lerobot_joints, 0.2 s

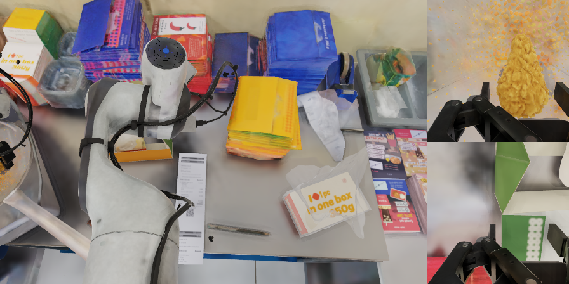R joints -84 -75 107 -97 89 121 -11, 554 165 61, 21 20 -96, -15 97 17, 65. L joints -12 28 42 -128 -4 137 53, 391 602 38, -32 13 -94, 37 93 0, 78. Camera 152 3 753, 41 1 -91, 4 -100 1
{"right_j1.pos": -83.6, "right_j2.pos": -74.5, "right_j3.pos": 106.5, "right_j4.pos": -97.4, "right_j5.pos": 89.1, "right_j6.pos": 120.6, "right_j7.pos": -10.8, "right_grip.pos": 74, "left_j1.pos": -12.0, "left_j2.pos": 28.1, "left_j3.pos": 42.3, "left_j4.pos": -128.3, "left_j5.pos": -4.1, "left_j6.pos": 136.9, "left_j7.pos": 53.0, "left_grip.pos": 88}

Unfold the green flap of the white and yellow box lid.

{"right_j1.pos": -83.5, "right_j2.pos": -74.8, "right_j3.pos": 106.4, "right_j4.pos": -97.2, "right_j5.pos": 88.9, "right_j6.pos": 120.5, "right_j7.pos": -10.9, "right_grip.pos": 41, "left_j1.pos": -12.0, "left_j2.pos": 28.1, "left_j3.pos": 42.3, "left_j4.pos": -128.3, "left_j5.pos": -4.1, "left_j6.pos": 136.9, "left_j7.pos": 53.0, "left_grip.pos": 88}
